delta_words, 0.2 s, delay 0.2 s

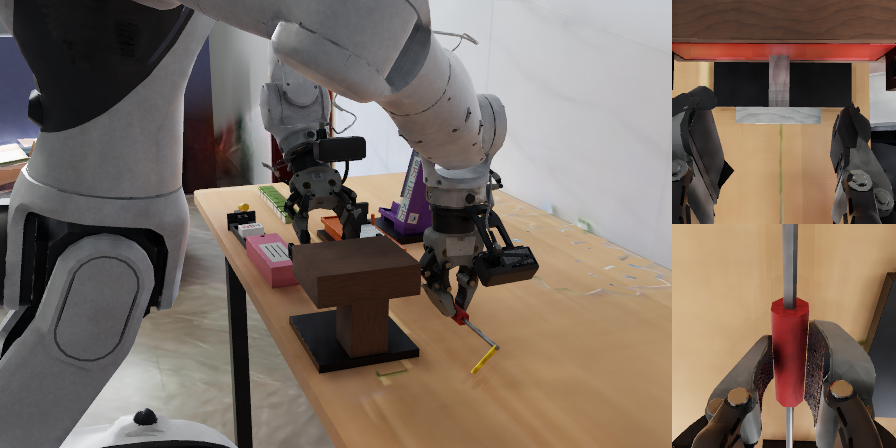R 156 394 846, 3 100 -4, -94 2 -34, 18. L -8 331 936, 24 69 -68, -95 1 -32, 61. Camera 442, 0 31 95, 100 0 0

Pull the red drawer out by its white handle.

R right 0 close 14 L right 1 down 3 near 3 tipaway 0 open 1
